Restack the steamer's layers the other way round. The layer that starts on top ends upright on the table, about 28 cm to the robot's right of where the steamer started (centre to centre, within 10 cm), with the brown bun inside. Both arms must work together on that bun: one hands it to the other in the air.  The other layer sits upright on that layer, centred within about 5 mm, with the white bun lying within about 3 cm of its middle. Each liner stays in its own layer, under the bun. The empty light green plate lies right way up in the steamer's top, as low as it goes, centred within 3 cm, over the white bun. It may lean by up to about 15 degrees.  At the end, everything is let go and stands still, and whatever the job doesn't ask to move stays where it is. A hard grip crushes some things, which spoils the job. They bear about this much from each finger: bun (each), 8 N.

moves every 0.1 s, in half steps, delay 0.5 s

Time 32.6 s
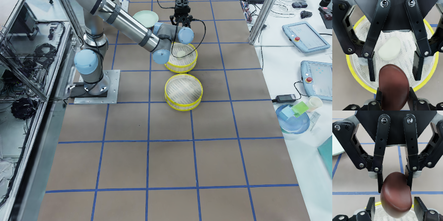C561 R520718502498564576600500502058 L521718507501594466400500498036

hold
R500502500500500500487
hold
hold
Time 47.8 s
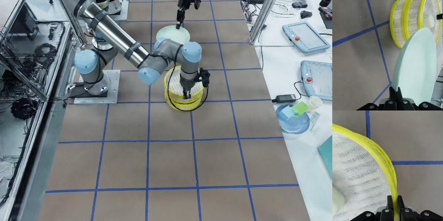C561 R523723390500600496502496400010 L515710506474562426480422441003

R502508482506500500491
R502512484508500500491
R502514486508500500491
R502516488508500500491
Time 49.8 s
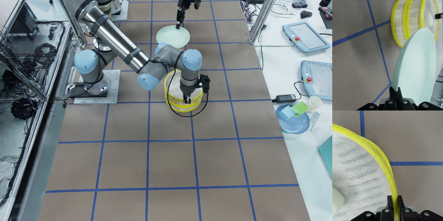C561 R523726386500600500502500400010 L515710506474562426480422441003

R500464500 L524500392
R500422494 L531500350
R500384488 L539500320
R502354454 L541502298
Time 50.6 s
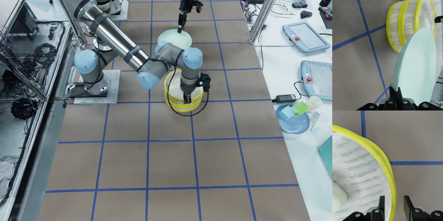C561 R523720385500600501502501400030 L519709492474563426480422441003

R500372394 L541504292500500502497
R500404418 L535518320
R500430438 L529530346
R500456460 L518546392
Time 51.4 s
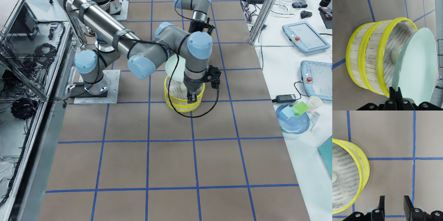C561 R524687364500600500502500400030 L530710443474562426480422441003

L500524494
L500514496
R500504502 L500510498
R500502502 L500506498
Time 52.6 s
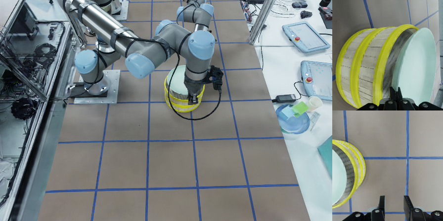C561 R523684361500600501502501400030 L531719434474562426481422441003

L500500502500500500517
L500500502500500500517
L502498502500500500517
L506486514500500500511
L510476526
L520442554
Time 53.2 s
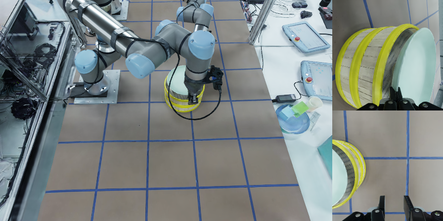C561 R524684361500600501502501400030 L531719434474562426481422441003

L528412576
L530378586
L530354588
L526352576
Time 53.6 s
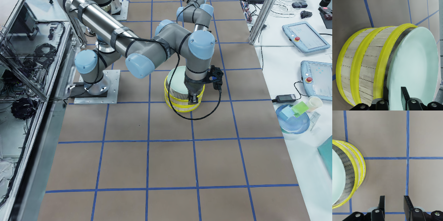C561 R524683361500600501502501400030 L531719435474562426481422441020

L522358564
L516384548
L512410536
L508440522
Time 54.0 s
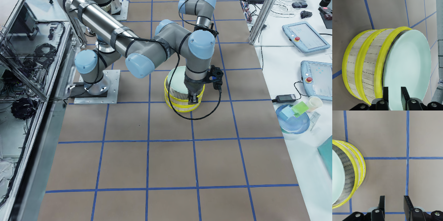C561 R524683361500600501502500400030 L534708444474562426481422441020

L504462514
L502478506
L502486504
L502490502
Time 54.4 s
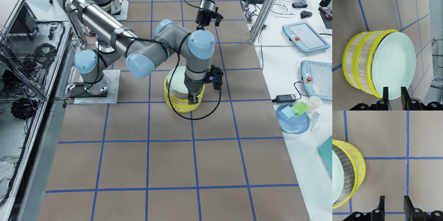C561 R524683361500600501502500400030 L537694450474562427481422441020

L502492500
L500494500
L500496500
hold
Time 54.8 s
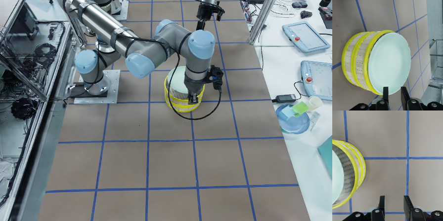C561 R524683361500600501502500400030 L537689453473562427481422441020

hold
hold
hold
hold
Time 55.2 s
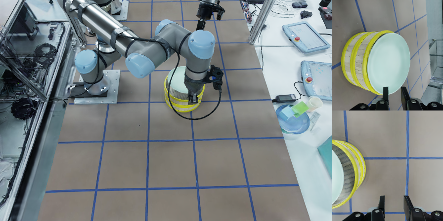C561 R524683361500600500502500400030 L538688453474562426481422441020

hold
hold
hold
hold
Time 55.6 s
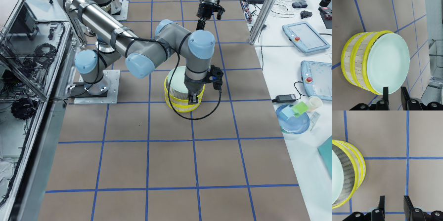C561 R524683361500600500502500400030 L538688453474562426481422441020

hold
hold
hold
hold
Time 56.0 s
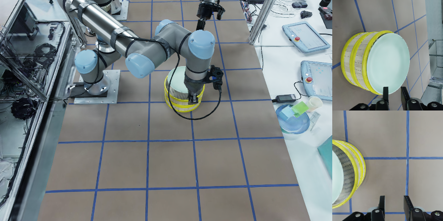C561 R524683361500600500502500400030 L538688453474562426481422441020

hold
hold
hold
hold
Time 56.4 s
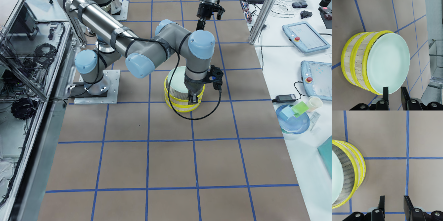C561 R524683361500600500502500400030 L538688453474562426481422441020

done
